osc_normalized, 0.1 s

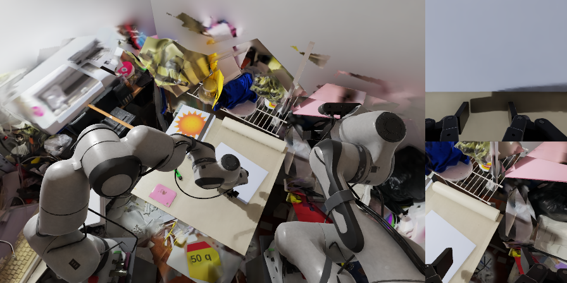R 348 -451 406, 49 -2 -87, -2 -100 1, 88. L 276 -130 16, 2 0 -100, -62 -78 -1, 55. Camera -112 -42 1116, 53 -3 -85, -2 -100 2

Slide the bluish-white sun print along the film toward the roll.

[0.000, 0.000, 0.000, 0.000, 0.000, 0.000, -1.00, -0.001, 0.002, -0.004, 0.000, 0.000, 0.000, -0.26]
